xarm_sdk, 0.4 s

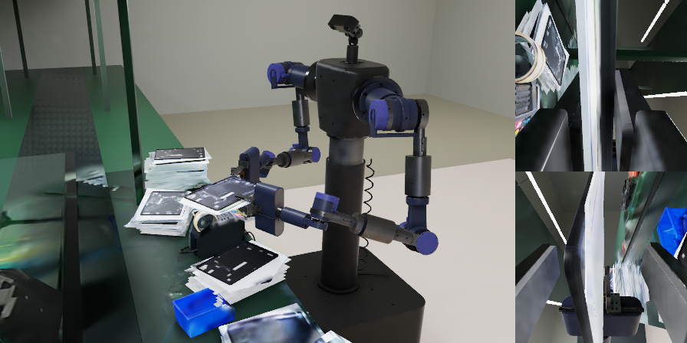R 443 75 284, 70 71 0, 0 0 -100, 46. L 479 244 285, 49 -87 -1, 2 0 100, 10. Camera 936 1677 930, -32 -88 -34, -94 34 0
right.set_servo_cartesian([443.1, 74.8, 284.0, -90.2, -0.1, -44.6])
right.set_gripper_position(435)
left.set_servo_cartesian([479.3, 243.9, 284.7, 90.7, 0.7, 29.6])
left.set_gripper_position(94)

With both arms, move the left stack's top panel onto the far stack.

right.set_servo_cartesian([435.5, 66.8, 283.2, -90.2, -0.1, -44.6])
right.set_gripper_position(433)
left.set_servo_cartesian([479.4, 243.9, 284.7, 90.7, 0.6, 29.6])
left.set_gripper_position(0)
